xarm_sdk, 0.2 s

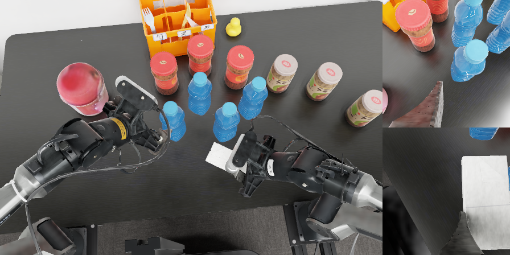R 131 -126 107, 29 44 -85, 84 -55 0, 49. L 228 66 200, 42 -43 -80, -71 -70 0, 91. Camera -46 -5 895, 34 -2 -94, -11 -99 -1
right.set_servo_cartesian([131.4, -125.7, 106.6, 179.8, -31.5, 57.0])
right.set_gripper_position(419)
left.set_servo_cartesian([227.9, 65.5, 199.7, 179.7, -36.7, -45.4])
left.set_gripper_position(771)

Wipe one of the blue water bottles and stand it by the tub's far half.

right.set_servo_cartesian([131.9, -123.9, 107.3, 179.6, -31.9, 57.2])
right.set_gripper_position(287)
left.set_servo_cartesian([227.8, 65.2, 199.6, 179.8, -36.7, -45.6])
left.set_gripper_position(767)
